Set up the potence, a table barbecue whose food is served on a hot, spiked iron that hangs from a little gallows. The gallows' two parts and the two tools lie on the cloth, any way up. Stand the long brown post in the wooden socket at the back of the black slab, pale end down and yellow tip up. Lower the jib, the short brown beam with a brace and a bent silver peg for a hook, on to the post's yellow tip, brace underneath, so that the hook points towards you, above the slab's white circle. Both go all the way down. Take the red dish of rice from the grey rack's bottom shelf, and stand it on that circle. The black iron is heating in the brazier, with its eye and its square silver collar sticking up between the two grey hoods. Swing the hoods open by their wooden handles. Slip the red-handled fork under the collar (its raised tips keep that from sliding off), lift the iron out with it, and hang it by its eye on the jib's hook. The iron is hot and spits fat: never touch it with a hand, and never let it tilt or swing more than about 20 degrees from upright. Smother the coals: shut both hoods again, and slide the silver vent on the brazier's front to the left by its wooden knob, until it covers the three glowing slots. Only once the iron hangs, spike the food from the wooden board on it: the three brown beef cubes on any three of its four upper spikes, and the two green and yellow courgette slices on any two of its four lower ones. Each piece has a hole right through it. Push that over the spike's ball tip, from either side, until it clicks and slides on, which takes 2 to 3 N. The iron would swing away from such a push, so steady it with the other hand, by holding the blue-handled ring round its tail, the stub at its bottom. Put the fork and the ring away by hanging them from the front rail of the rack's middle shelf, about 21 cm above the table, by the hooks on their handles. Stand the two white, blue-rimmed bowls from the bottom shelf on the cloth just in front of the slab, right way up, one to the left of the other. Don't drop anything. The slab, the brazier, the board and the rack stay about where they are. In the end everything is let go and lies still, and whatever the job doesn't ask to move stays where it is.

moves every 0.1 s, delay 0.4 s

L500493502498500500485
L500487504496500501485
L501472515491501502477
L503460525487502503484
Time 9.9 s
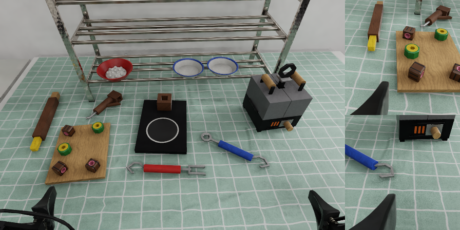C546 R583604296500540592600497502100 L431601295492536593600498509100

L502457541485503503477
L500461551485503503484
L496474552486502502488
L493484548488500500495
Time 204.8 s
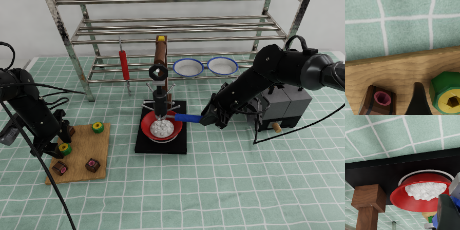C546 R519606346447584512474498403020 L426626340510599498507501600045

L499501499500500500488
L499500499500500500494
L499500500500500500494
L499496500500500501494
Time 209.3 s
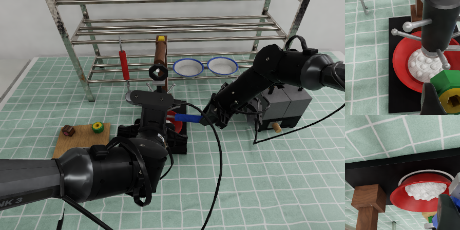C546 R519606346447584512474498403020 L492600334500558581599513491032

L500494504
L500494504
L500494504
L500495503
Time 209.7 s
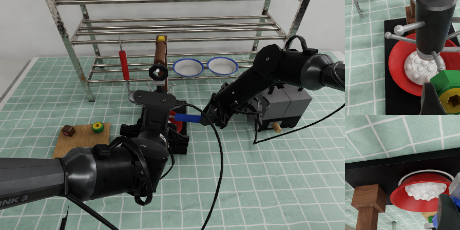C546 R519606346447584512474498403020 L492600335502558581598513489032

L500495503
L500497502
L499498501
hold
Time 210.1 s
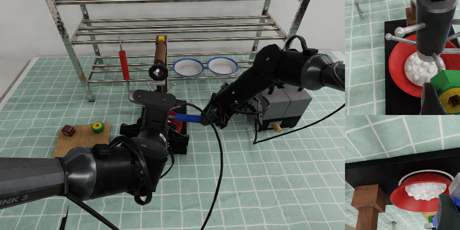C546 R519606346447584512474498403020 L492600335502557582599513489032

hold
hold
L499501500
L499502501
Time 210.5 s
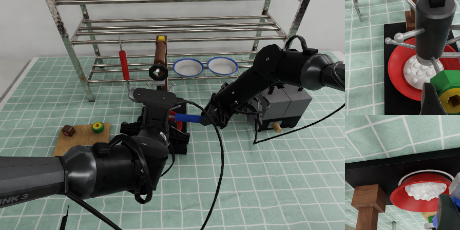C546 R519606346447584512474498403020 L493599336502557582599512489032

L499502502499500501500
L498503503
L499503503
L500504501
L501503500
L502502500
L502503501
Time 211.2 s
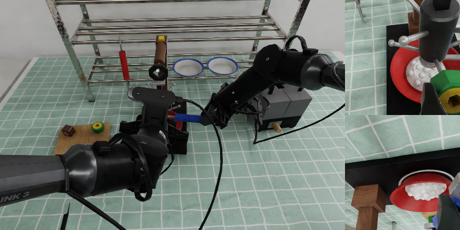C546 R519606346447584512474498403020 L492599337501557582599513491032

L503503501
L503503502
L503502502
L503503502
L502503503
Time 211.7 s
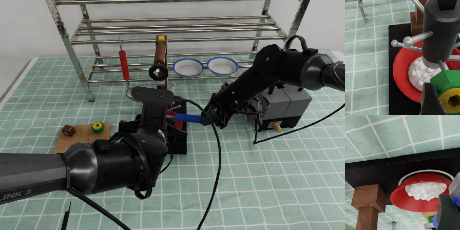C546 R519606346447584512474498403020 L491600338500557582599513491032

L502503503
L503502504
L503502503
L503502502
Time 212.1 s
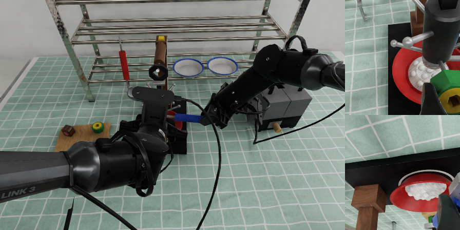C546 R519606346447584512474498403020 L491600338500557582599513491032

L502501501
L502501501
L502501500
L502500500
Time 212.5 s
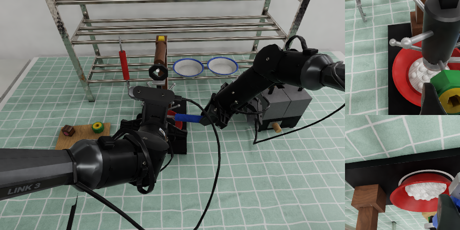C546 R519606346447584512474498403020 L491601339500557582599514490032

L502500500
hold
hold
hold
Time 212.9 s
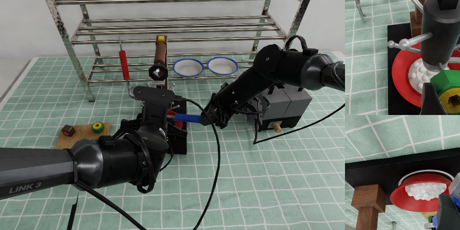C546 R519606346447584512474498403020 L492601340501557582599514490032

hold
L499501501
L499501501
L499502504
L500503505
L500504507
L501504507500500501500
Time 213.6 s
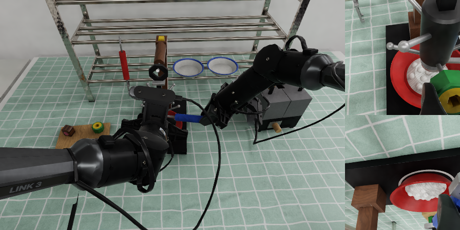C546 R519606346447584512474498403020 L492601340501557582599513489032

L500503506
L499504506
R499500497 L499505507
R500501497 L498504506
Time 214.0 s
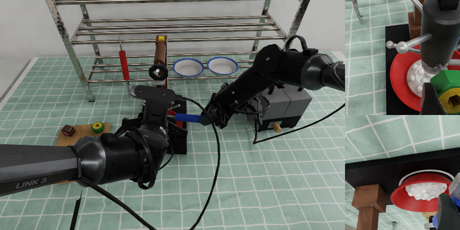C546 R519606347447584513473498404020 L492602342501557582599513489032

R500501497 L498504505
R500501497 L499503502
L499502501
hold
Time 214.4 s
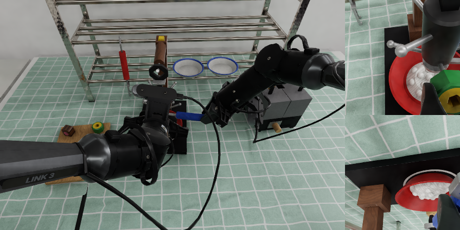C546 R520606348447584514472498404020 L492603343501557582598514489032

hold
hold
L499501501501501500500
L499501502
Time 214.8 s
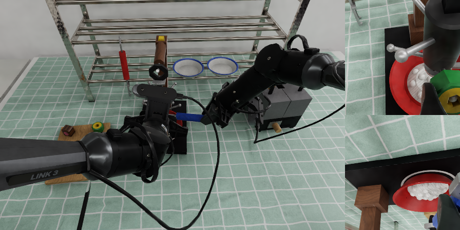C546 R520606347447584513473498404020 L492604344501558582598514489032

L499501503502503500500
L499502504503504500500
L499503503503504500500
L499502502503503500500
L500502500
L499502499
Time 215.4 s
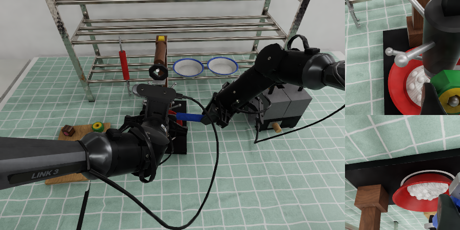C546 R520606347447584513474498404020 L492604345504556583598513487032

L499502499
L499502499
L499502499
L499501499
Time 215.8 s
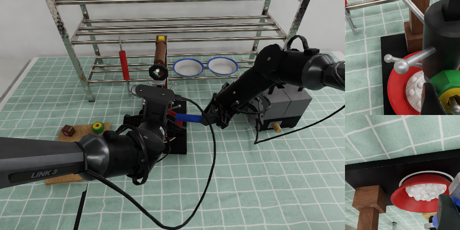C546 R520606346447584512474498404020 L493604346506554584598513485032

hold
hold
hold
L500500500500500500514
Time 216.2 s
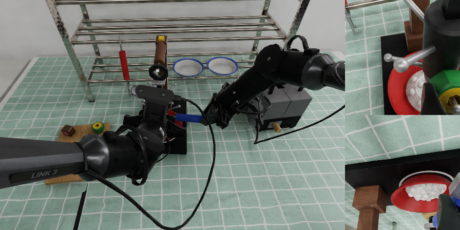C546 R520606346447584512474498404020 L492604346506554584598514484032

L500500500500500500511
L500500500500500500506
hold
hold
hold
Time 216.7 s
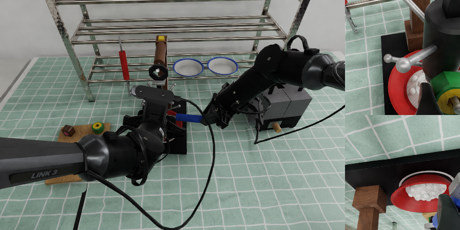C546 R520606346447584512474498404020 L492604346506554584598514484043

L500497495
L500495491
L497488484499499499500
L494481478
L482475478499494496505
L471473481499490494505
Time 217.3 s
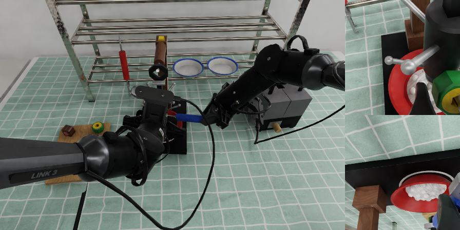C546 R520606346447584512474498404020 L492605345506554584598514484043

L463474486498486491500
L459477489497484490500
L466483492497487492500
L465487493495486492500
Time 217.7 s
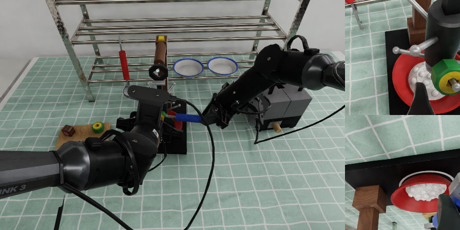C546 R520606346447584512474498404020 L488598339504555584599510489047

L463489493494484491500
L462496497491482490500
L465501502490481491500
L471510510489482492500
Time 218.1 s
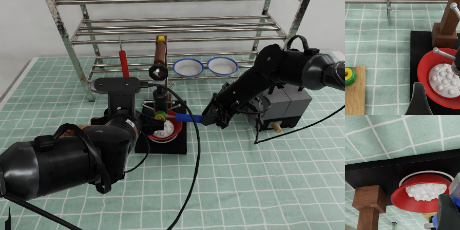C546 R520606346447584512474498404020 L477591336497557582600500504047

L475516516489482494500
L479525521488483495500
L481529523487484496500
L487523518490488497500
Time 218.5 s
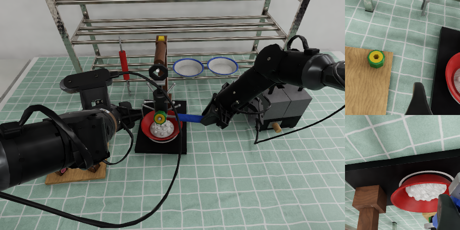C546 R520606346447584512474498404020 L465591337486566574596492525047

L487524517491489498500
L486526518491489498500
L486526518491489497500
L486524516492490497500
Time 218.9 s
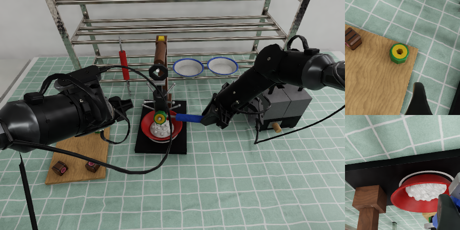C546 R520606346447584512474498404020 L458600344476576561590493544047

L489521513493492497500
L491517511494493498500
L493514509496495498500
L494511507497496498500
